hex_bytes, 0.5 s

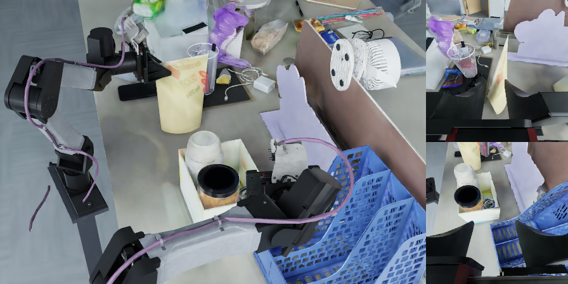R 125 778 761, -8 28 96, 100 -1 9, 87. L -136 829 1301, 92 7 38, 39 -4 -92, 37. Camera 1034, 0 65 76, 100 0 0

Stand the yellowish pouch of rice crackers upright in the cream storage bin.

80080080080080080000083C7FD7FF802802809FFF
